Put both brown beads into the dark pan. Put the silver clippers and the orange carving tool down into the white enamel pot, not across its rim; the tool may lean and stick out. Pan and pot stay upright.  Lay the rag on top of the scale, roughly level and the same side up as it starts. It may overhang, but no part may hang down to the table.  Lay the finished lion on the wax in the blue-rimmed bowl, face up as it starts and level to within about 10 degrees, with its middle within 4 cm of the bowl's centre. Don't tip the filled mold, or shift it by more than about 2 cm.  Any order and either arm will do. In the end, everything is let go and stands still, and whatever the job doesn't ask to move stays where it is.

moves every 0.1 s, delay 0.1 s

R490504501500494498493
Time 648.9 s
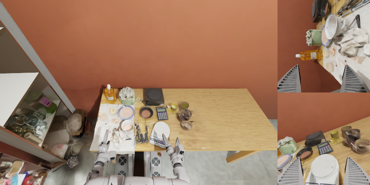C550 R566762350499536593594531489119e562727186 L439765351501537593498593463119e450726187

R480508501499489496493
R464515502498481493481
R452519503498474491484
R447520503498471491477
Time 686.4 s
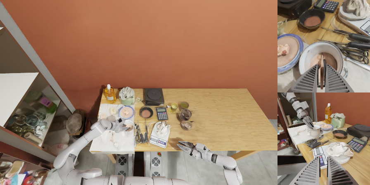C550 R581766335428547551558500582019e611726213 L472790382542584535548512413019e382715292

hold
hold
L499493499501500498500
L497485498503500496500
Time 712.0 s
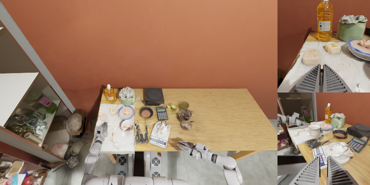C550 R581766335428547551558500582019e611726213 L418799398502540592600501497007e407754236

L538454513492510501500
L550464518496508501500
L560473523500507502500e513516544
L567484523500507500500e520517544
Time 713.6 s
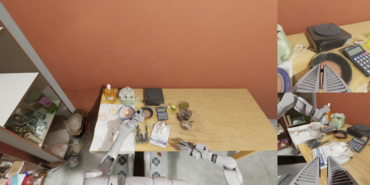C550 R581766335428547551558500582019e611726213 L515791425531559575592501461007e437756299

L524521514495500502500
L511518509
L507512505
L504505503
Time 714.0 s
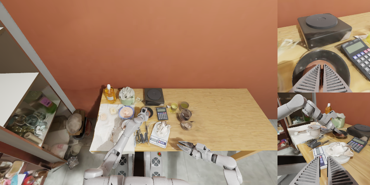C550 R581766335428547551558500582019e611726213 L523801429529565570592501461007e445751307

L502500502
L502497501
L502497501
L502497501
L502497501
L501498501
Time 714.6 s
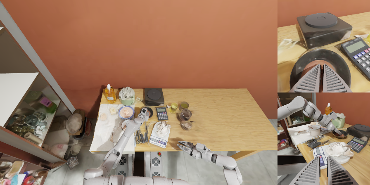C550 R581766335428547551558500582019e611726213 L523802430529564571592501461007e445751307

hold
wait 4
L500500500500500500514
L500500500500500500510
hold
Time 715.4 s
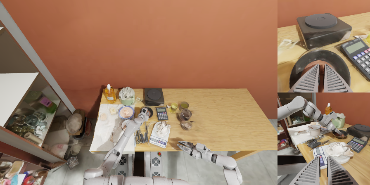C550 R581766335428547551558500582019e611726213 L524801430529564571592501461014e445751307

hold
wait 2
L499490496502500499509
L497480492505499498509
L490470482508497497525
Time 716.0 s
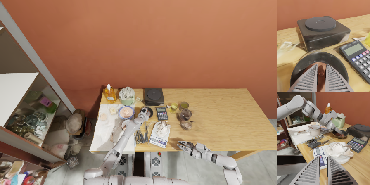C550 R581766335428547551558500582019e611726213 L524797429530562573592501460022e444753305

L484463475510496496522
L477465465507497497534
L471468459504498498525
L472478459501499499528
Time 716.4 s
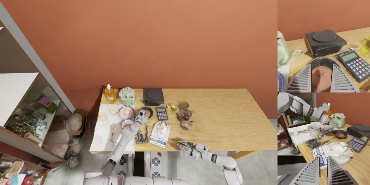C550 R581766335428547551558500582019e611726213 L517781419530550581594502465060e440760292

L473488461499500500519
L480495471499500500516
L486499480499500500509
L493502489
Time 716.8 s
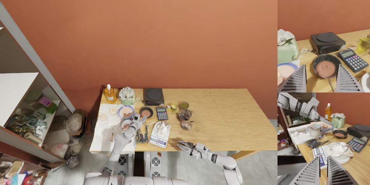C550 R581766335428547551558500582019e611726213 L507774407530549582594501465087e435763282

L498503496
L499503498
L499503498
L499503499
L500503499
L500502499
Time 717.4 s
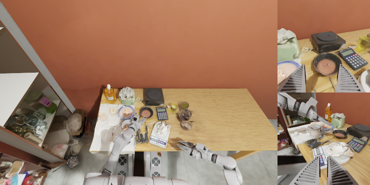C550 R581766335428547551558500582019e611726213 L506774405530550582594501465089e434764280

L500502499
hold
hold
hold
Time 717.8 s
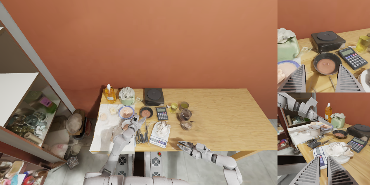C550 R581766335428547551558500582019e611726213 L506774405530550581594501465089e434764280

hold
hold
hold
hold
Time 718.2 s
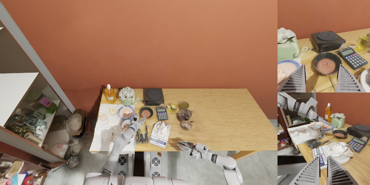C550 R581766335428547551558500582019e611726213 L506775405530550581594501465089e434764280

hold
hold
hold
hold
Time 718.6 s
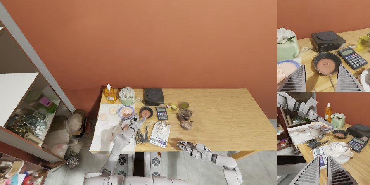C550 R581766335428547551558500582019e611726213 L506775405530550581594501465089e434764280

hold
hold
hold
hold
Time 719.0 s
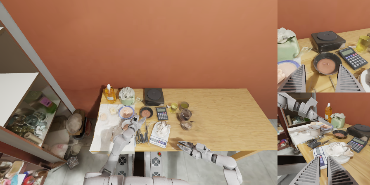C550 R581766335428547551558500582019e611726213 L506775405530550581594501465089e434764280

done
